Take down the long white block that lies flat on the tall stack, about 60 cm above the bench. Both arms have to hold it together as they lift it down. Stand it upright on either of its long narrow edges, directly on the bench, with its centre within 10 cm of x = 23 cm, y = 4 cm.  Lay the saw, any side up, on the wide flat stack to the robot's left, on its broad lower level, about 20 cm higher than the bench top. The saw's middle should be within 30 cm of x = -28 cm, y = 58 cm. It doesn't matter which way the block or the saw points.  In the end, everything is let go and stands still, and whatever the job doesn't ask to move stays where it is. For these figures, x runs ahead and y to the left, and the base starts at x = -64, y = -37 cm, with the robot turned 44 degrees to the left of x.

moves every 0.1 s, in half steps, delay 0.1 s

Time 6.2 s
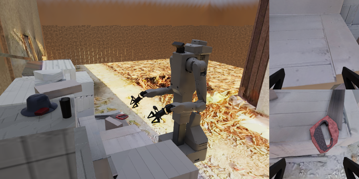C520 R490747770430570483468492595089e632706811 L536706611414541470467500595089e673704684 E500540

R528526510499506493500 L504458460499502508500
R527528518501508492500 L502452460502504512500
R533532520499508491500e523498503 L505444448503502514500
R528526512499506493500e518498510 L504458458501500509500
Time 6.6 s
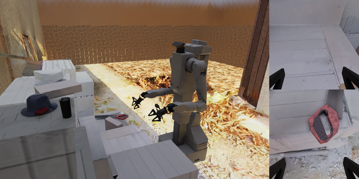C520 R495752772434573485472494596089e636706810 L536696604410534473470497595089e672703679 E500540

R528528516500506494500 L504460458501502509500
R529530519501506492500 L502456460503504512500
R534534517499508491500 L505446446503502514500
R528528516500508494500 L505456457501500509500e495488465
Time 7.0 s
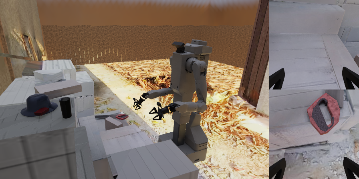C520 R500757775437577487476496597089e639706810 L537687596407527475472492596089e670701674 E500540

R531530515499506491500 L501458461501502509500
R532532516499508491500e514498513 L503454458502504510500
R535536521499508491500e517498516 L505446446502504512500
R527530518501504492500 L506456455499500508500
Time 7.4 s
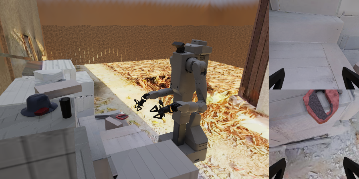C520 R506762777441580490481499598089e642705809 L537678589405520478475488596089e668699668 E500540

R526528515500506494500 L504456460501502509500
R526526515500508494500 L503452458503504512500
R532530516499508491500e514498513 L503446447503502514500
R528526512499504493500e508498523 L505458457501500509500
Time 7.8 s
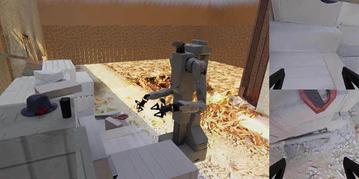C520 R510767779445583491485500599089e644705810 L538668581403512480478485596089e665697663 E500540

R520522519502502494500 L505460463501502509500
R515518517 L503464467501502509500
R515516511502504496500 L502468464501500507500
R516516509500504496500 L504468469501502507500
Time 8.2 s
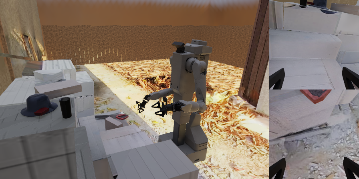C520 R513771781447585492486500599089e645705812 L538661574402506481481483597089e662695658 E500540

R514512508e501498522 L504474476
R510510508e498498530 L504486480
R507508514503502499500 L503488484501500503500
R505506515 L502490486
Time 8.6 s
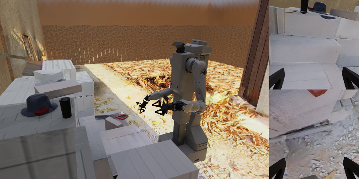C520 R516772782449586492487501599089e646705814 L538656571402503483482482597089e660693655 E500540

R508508506e500498515 L503490484501500503500
R511510505501502498500e500498522 L504488486
R509510510 L504486484501500503500
R505508513 L503488484
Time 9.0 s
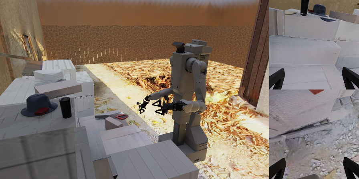C520 R517773782450586493488502599089e645704816 L538654569401501483483481597089e659693654 E500540

R506506507 L503494488
R504504506 L503498493
R504504506 L502500494
R504502506 L502500494
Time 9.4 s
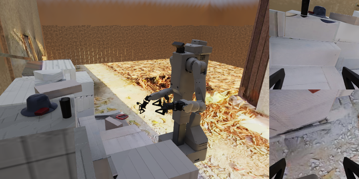C520 R517774782450586493488501599089e646704817 L539653568401500483483481597089e659692653 E500540

R502502505 L502500494
L502500494
L502500494
L502500496
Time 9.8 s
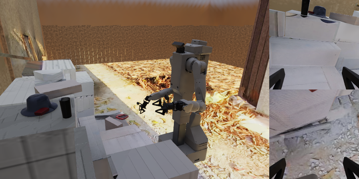C520 R517774783450586493489501599089e646704817 L539653568401500483483481597089e659692653 E500540

hold
B505498500
B509497500
B514495500
B517494499
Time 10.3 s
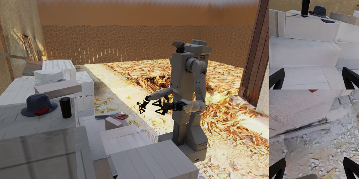C520 R517774783450586494489501599089e645704817 L538653567401501483483481597089e658692653 E500540

B519493499
B519493500
B519493500
B519493499
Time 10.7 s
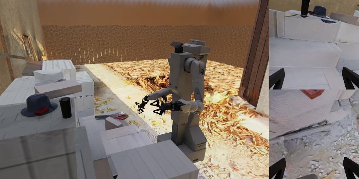C520 R512774782450586494489501599089e641704817 L533653567401501483483481597089e654692652 E500540

B519492499
B519492500
B519492499
B519493499
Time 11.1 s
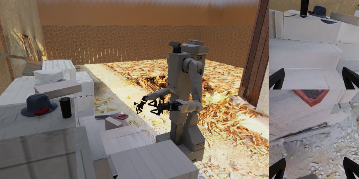C520 R507774782450586494489501599089e636704816 L528653567401501483483481597089e649692652 E500540

B519493499
B519493499
B519493500
B519493500
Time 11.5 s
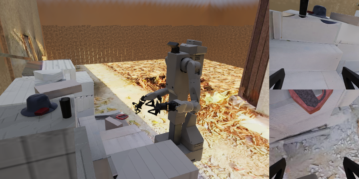C520 R502774782450586494489501599089e631704816 L523653566401501483484481597089e644692652 E500540

B519493499
B519493499
B519492499
B519492499
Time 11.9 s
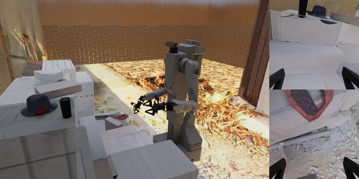C520 R497774782450586494489501599089e626704816 L518653566401501483484481597089e639692651 E500540

B519492500
B519493500
B519493499
B518493499
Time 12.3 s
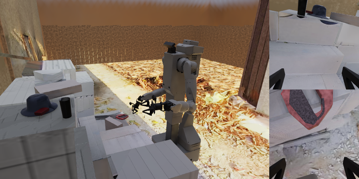C520 R492774782450586494489501599089e621704815 L513653566401501483484481597089e633692651 E500540

B518493499
B519493499
B519493499
B519493500
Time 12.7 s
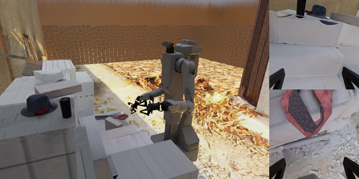C520 R488774782450586494489501599089e616704815 L508653566401501484484481597089e629692651 E500540

B519492499
B519492499
B519492499
B519493499
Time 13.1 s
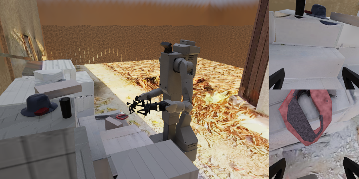C520 R483774782450586494490501599089e612704815 L503653566401501484484481597089e623692650 E500540

B519493499
B519493500
B519493500
B519493499
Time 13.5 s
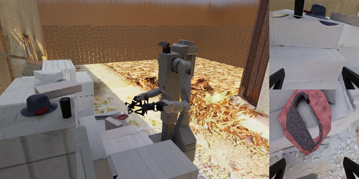C520 R478774781450586494490501599089e607704814 L497653566401501484484481597089e618692650 E500540

B519493499
B519493499
B519492499
B519492500
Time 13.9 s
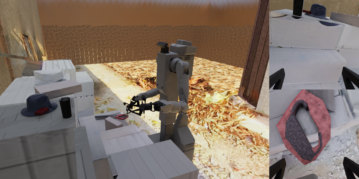C520 R473774781450586494490501599089e602704814 L492653565401501484484481597089e613692650 E500540

B519492500
B519493499
B519493499
B519493499
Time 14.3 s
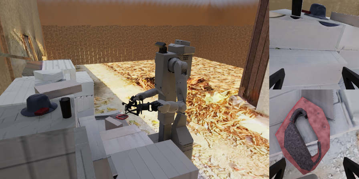C520 R468774781450586494490501599089e597704814 L487653565401501484484481597089e608692650 E500540

B519493499
B519493499
B519493499
B518493499
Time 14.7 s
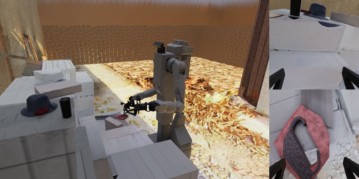C520 R463774781450586494490501600089e592704814 L482653565401501484485481597089e603692649 E500540

B518492500
B518492500
B519492499
B519493499
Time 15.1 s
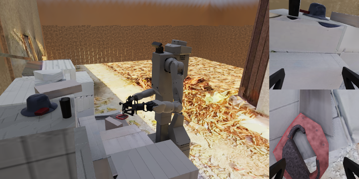C520 R459774781450586494490501600089e588704813 L477653565401501484485481597089e598692649 E500540

B519493499
B519493499
B519493500
B519493500
